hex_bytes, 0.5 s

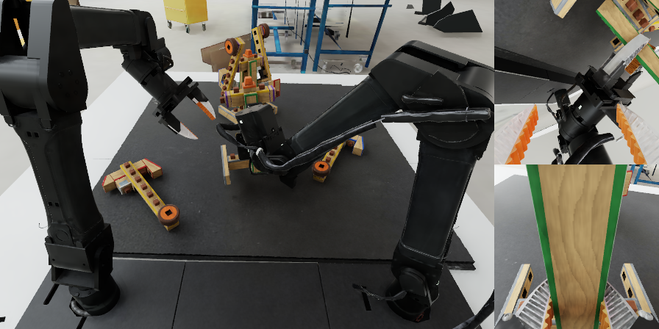R 22 393 585, -9 35 93, 99 -9 13, 31. L -105 321 525, 69 70 -18, 54 -33 77, 63. Camera 557, 0 64 77, 100 -1 0

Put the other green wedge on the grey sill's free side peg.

6A87CF8257BC808826C988008008008008008004C9
